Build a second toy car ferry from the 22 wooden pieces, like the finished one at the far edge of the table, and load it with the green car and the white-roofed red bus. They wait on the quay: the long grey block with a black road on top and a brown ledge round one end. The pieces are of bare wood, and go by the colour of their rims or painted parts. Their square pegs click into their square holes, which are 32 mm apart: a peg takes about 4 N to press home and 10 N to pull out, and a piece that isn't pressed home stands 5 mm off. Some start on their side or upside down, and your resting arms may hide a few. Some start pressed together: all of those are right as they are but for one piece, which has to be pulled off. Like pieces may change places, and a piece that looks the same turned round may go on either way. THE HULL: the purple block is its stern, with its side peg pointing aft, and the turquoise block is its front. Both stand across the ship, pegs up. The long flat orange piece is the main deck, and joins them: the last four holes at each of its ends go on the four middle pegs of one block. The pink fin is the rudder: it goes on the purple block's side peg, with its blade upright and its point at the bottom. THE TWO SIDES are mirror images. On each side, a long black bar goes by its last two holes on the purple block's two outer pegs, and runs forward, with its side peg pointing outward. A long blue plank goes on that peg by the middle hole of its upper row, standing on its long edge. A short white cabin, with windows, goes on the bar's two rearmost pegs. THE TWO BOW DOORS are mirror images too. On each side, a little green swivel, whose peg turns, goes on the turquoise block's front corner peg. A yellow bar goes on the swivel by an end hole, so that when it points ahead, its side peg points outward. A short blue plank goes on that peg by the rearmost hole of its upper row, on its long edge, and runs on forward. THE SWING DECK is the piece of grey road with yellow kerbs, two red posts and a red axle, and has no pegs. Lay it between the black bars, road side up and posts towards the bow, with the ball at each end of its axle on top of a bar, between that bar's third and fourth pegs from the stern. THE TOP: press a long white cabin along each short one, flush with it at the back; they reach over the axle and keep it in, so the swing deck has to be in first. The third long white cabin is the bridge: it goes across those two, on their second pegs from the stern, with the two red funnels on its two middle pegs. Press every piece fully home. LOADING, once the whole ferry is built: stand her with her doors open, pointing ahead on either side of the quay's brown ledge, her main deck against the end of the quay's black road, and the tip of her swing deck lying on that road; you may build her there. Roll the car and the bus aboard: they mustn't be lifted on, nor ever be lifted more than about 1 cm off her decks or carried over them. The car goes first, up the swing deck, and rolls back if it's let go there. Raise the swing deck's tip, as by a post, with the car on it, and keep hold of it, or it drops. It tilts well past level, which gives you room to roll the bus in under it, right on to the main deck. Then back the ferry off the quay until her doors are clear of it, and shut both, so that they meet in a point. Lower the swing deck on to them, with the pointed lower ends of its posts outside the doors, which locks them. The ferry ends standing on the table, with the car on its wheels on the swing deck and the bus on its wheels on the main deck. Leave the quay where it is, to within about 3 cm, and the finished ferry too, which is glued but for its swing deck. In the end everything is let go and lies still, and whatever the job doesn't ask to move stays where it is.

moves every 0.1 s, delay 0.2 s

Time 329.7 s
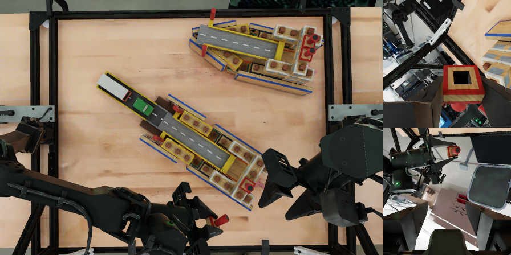C589 R540617217445550433583539460059 L524652199586545474483572568031

L523447520512501475490
L520446521512500475490
L513458517510499481490
L508468513507499486490
L504485506503499494490
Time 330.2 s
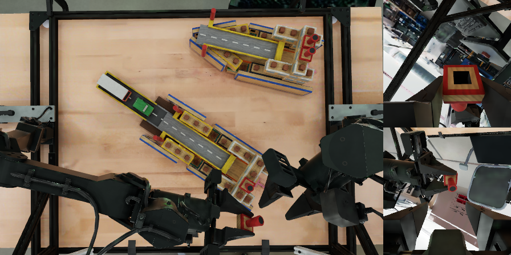C589 R540617217445550433583539460059 L536626208597511477513557581031

L502496501
hold
hold
hold
hold
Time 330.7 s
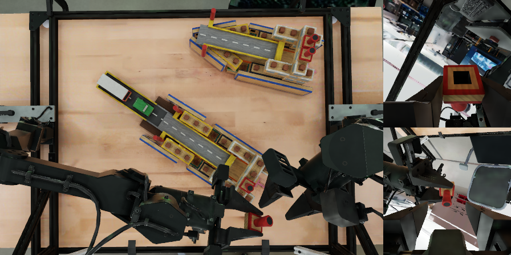C589 R540617217445550433583539460059 L537623209597507477515554583031

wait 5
R494503495500499499500
R489507489500498498500
R486510485
R485511485
R488510486
R490509488
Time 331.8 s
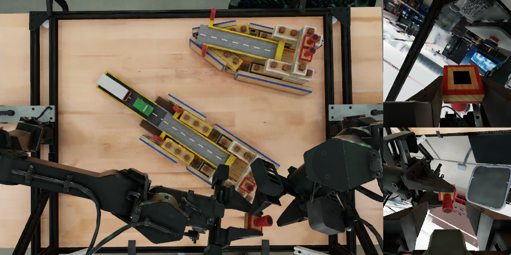C589 R535620211447551432585537462059 L537623209597507478515554583031

R494505494
R498502498
R500499501499500500460
R500500501499500500460
R500500500500500500460
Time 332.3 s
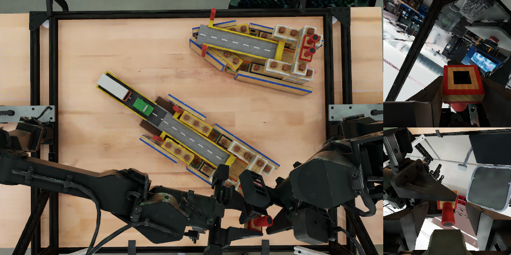C589 R532623208447551432585537462048 L537623209597507478515554583031

R500500500500500500470
R500499500500500500470
R500500500500500500470
hold
hold
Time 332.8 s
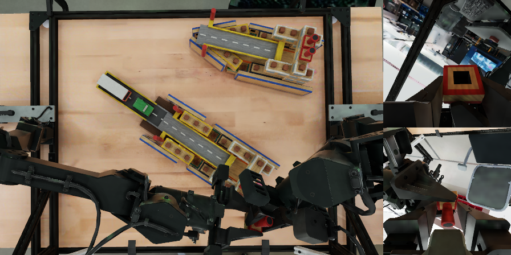C589 R533623208447551432585537462031 L537623209597507478515554583031

hold
hold
hold
L499500501500500500517
L499499500500500499517
L500500499500500500515
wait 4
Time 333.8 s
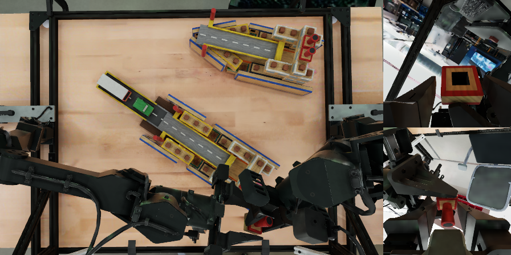C589 R532623208447551432585537462031 L537623210597507478515554583046

L486500504
L473499508
L471504509489500505533
L477509509478499509533
R502509506502503494490 L488514509468497513521
R504518511505507489490 L496516507464496515500
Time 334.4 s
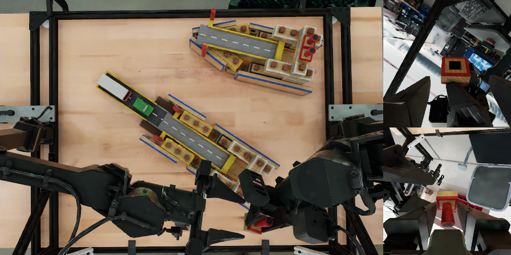C589 R532623208447551432585537462031 L527624213597510478510566574075

R509528520509512482490 L499517507463495515500
R514535527512515477490 L498517507464495515500
R519542529514514474490 L498517507464494515500
R521546528515513473490 L498516507464493515500
R514550517512508477490 L497517506464492514500
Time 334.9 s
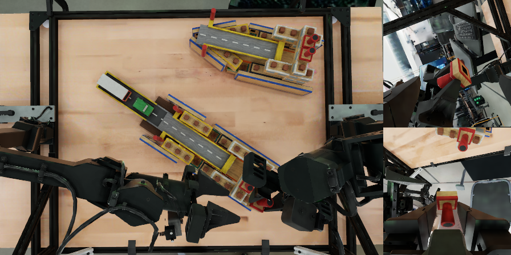C589 R538637218456576452585518451031 L525633217596520480485597521079

R507552508509504481490 L497518507464491514500
R502545502505501487490 L497517507464490514500
R501536501503500492490 L497517507464490514500
R500527501501500497490 L496516507464489514500
R500524500 L496516507464489514500
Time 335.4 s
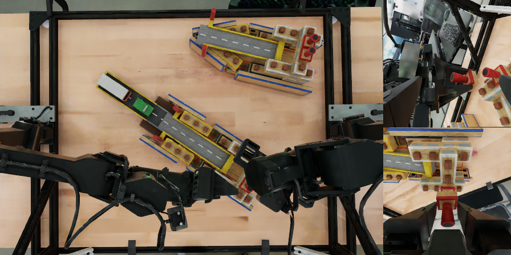C589 R543660224478592468584501446031 L523641220594529482466583457079

R500514500 L495516506464488514500
R500504500 L496516507465487514500
R499499500 L495515507465486513500
L494515507465485513500
L495515506469486512500
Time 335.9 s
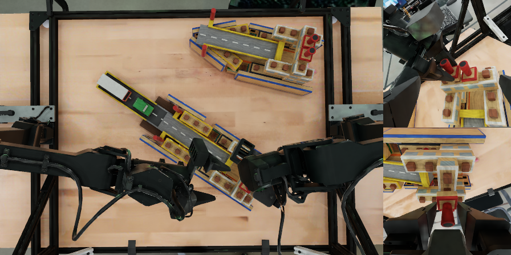C589 R543666224479593468584500446031 L521650224591538483469533411079

L496512505474488510500
L498506503486494505500
L499502500495498502500
hold
hold
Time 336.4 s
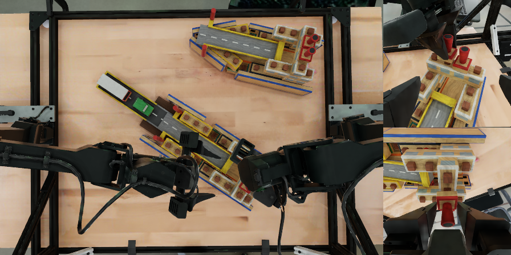C589 R543666224479592468584500446031 L519654226589544484484496401079

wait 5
R500502500
R499503499498500501490
R500506499
R500507500
R500504500
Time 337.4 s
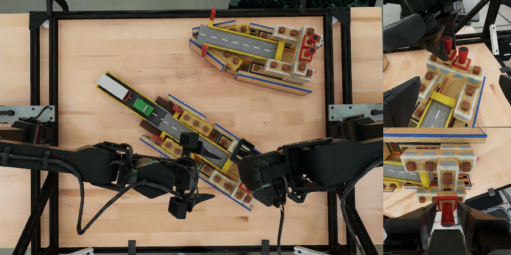C589 R543667224478592467584500446031 L519654226588544484484496401079

R501505500
R501507500501500498490
R501507501
R501507501
R501509500
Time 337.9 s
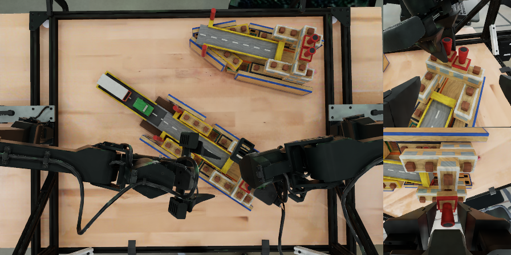C589 R543667223477591466584501446031 L519654226588544484484496401079

R500500500500500500490
R500500500
R500503500
R500503500
R500503501
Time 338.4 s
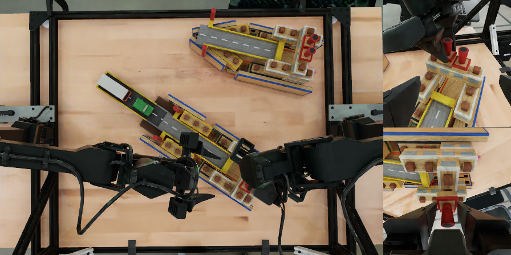C589 R543667223477591466584501446031 L519654226588544484484496401079

R501500500
R501497500
R501495500
R502493499
R502496499
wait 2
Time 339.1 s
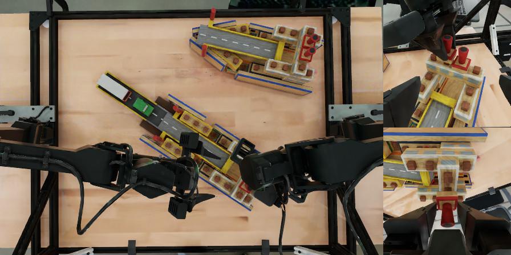C589 R543666223478592467584501446031 L519654226588544484484496401079

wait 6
R500502500498500501490
R499504500497499501490
R499506500
R499506499
R500505499
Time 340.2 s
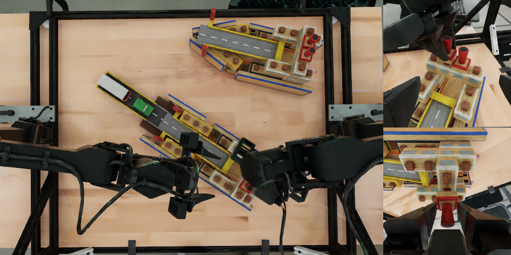C589 R543667223477591464584500446031 L519654226588544484484496401079

R501504501
R501507500
R501507500
R500505500500501499490
R500505501
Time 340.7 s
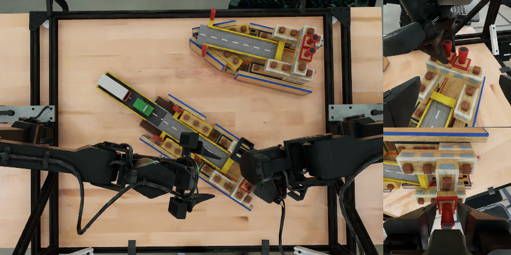C589 R543669223477590464584500446031 L519654226588544484484496401079

R500505501
R500505500
R501505500501500499490
R502507501502500497490
R502506502502500498490
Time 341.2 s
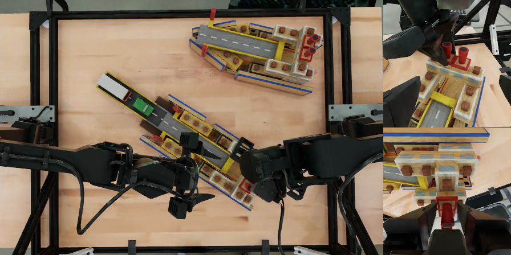C589 R543670223477590463584500446031 L519654226588544484484496401079

R501506502
R502508502501500497490
R503509502502500496490
R503510503502500497490
R500500500500500500490
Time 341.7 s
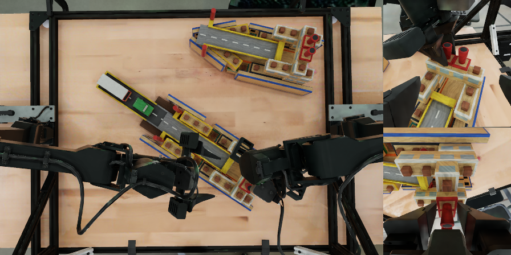C589 R543670223477590464584500446031 L519654226588544484484496401079

R500500500
R501504501
R501504501
R501503501
R501503500 L489501496499497503500
R501501498499500500490 L478503492498493506500
R501501498499499500524 L462503489498488509500
R502502499500500499524 L453503490499486510500
R504491504500500499521 L449501495500485509500
R506479509 L449499499501485506500
R505479508497500504500 L458498504502487504500
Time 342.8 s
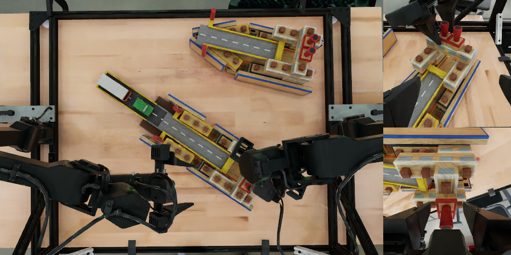C589 R544670224478591464584499446053 L500655221584555499503494400079

R504487504494499507500 L467498505502491502500
R502495501495499505500 L483499503501496501500
R501498500 L495500501
hold
hold
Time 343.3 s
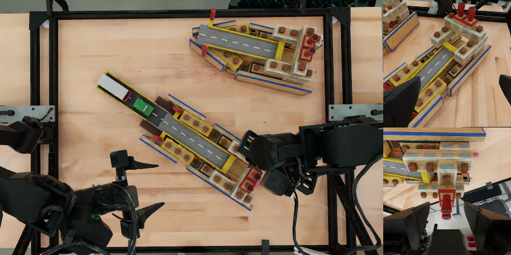C589 R545664226473587459585501447053 L487653222581557512517497401079

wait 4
R496508495
R492516490
R491523488
R490525488
R492522490
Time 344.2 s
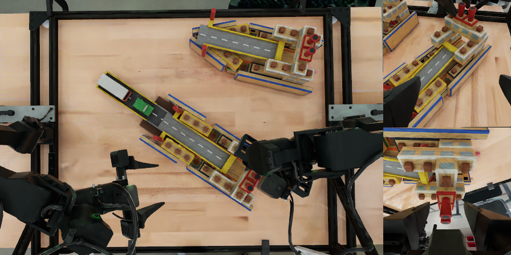C589 R543669223473587458585501447053 L487653222581557512517497401079

R494517493
R497509496
R498503500
R500501500499500500460
R500500501499500500460
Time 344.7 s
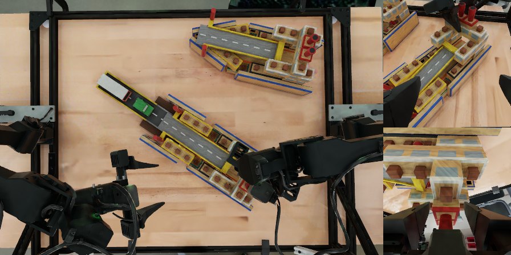C589 R541676220473587459585501447053 L487653222581557512517497401079

R500500500500500500460
R500500500500500500470
R500500500500500500470
R500500501500500500470
hold
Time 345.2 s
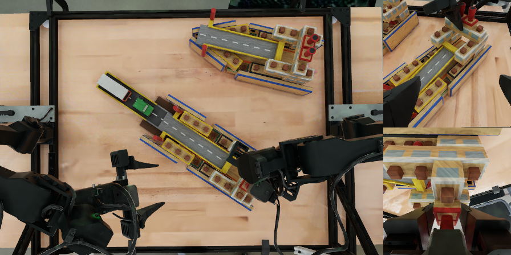C589 R541676220473587458584501446031 L487653222581557512517497401079

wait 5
R496499503
R492500506501501501490
R489499508
R488499509501502501490
R489499509
R491499507
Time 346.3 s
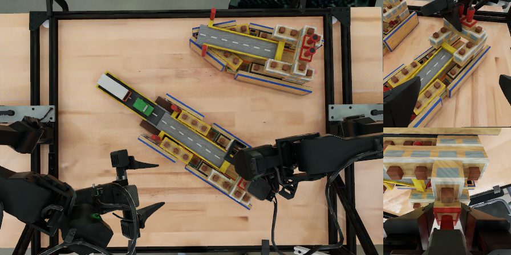C589 R538676222473586458585500447032 L487653222581557512517497401079

R492499505
R493499504
R495499503
R497500502
R498499501
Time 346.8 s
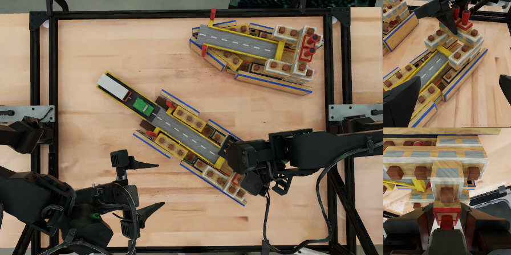C589 R536676224473587458584500446031 L487653222581557512517497401079

R498500502
R498500502
R498499501
R498499501
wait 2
R501500499500500500490 L500507511498496503471
R504501497499499498490 L499514523497492505471
R503501498499499499526 L496525538494487509481
R501501499499499500526 L493531548492484511500
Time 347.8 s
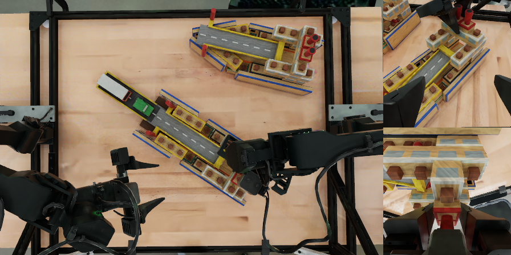C589 R536676224473587458584500446031 L487656226578560515522495403054

R505489505500500499523 L487533552489481513500
R509477510500500499505 L484533551488480513500
R511464514500500500479 L478532549488479512500
R512460515500499500479 L474533548487478512500
R492464516497504502486 L469532544486477512500
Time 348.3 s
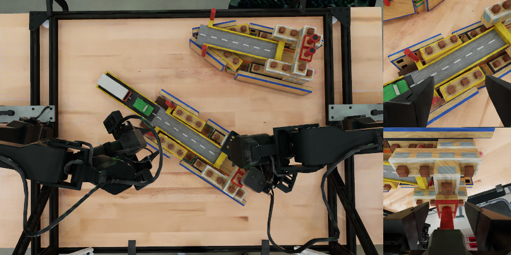C589 R538668227473587458584500446049 L480671251558578525554486417050

R473473516493509502500 L467530541486476512500
R457491521490513503500 L472523529489481509500
R451505527489514504500 L478516520491485506500
R451513533489515505500 L489508508495492503500
R454514536489515506500 L496503503499497501500
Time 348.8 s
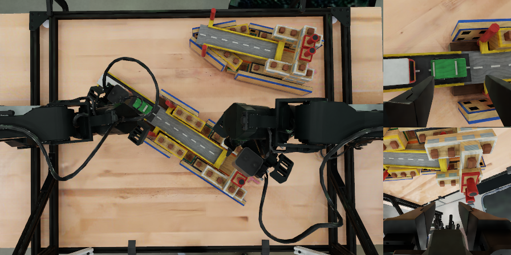C589 R524659237462580454575497433035 L465683268536590524581483444050

R458515540490514506500
R461517542490513505500
R466519546490513505500
R469518547490512506500
R475523548490511506500
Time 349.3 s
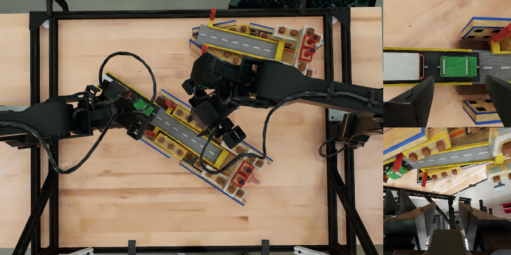C589 R502667257443568453556490418035 L464684268534591523583482447050

R480528546491510506500
R489530527495506504500
R496531509498502501500
R500519499
R501507498
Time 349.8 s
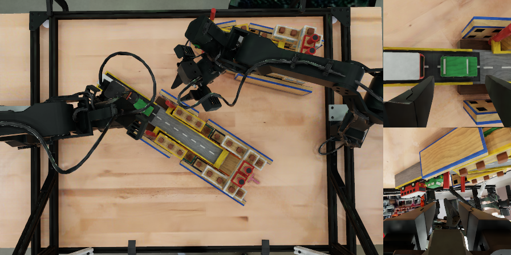C589 R493681275432558455544484412035 L464684268534591523583482447050

hold
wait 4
L503507501
L506515503
L508518505
L508519505499501500500
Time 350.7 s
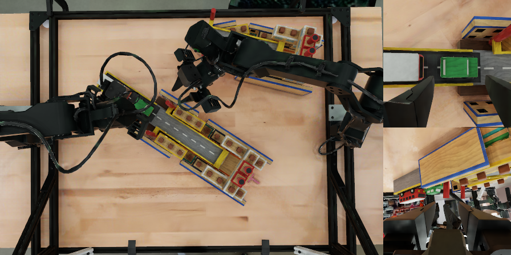C589 R494683274432558455544484412035 L465686269534591524583483447050

L506517503
L506513502
L503507502
L501502501
L500500500500500500460
